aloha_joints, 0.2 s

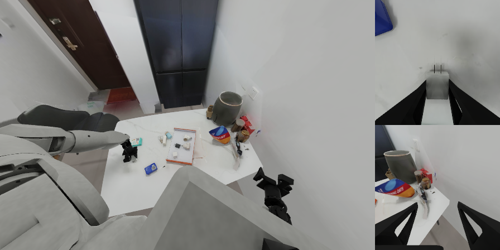R joints 31 -4 -2 127 -4 -26 -1, 444 -245 314, 94 -1 -34, 0 -100 2, 89. L joints -26 74 -31 -76 -48 -44 23, 144 605 19, -24 -24 -94, -69 72 0, 41. Torso joints -137. Base. Head 31 55. Camera 121 80 909, 50 29 -81, 51 -86 2
[-0.447, 1.298, -0.547, -1.334, -0.846, -0.760, 0.399, 0.46, 0.547, -0.073, -0.038, 2.215, -0.069, -0.448, -0.013, 0.99, -0.137, 0.000, 0.000, 0.000, 0.546, 0.952]

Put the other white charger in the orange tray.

[-0.483, 1.349, -0.542, -1.385, -0.794, -0.737, 0.396, 0.40, 0.547, -0.073, -0.038, 2.215, -0.069, -0.448, -0.013, 0.99, -0.137, 0.000, 0.000, 0.000, 0.546, 0.953]
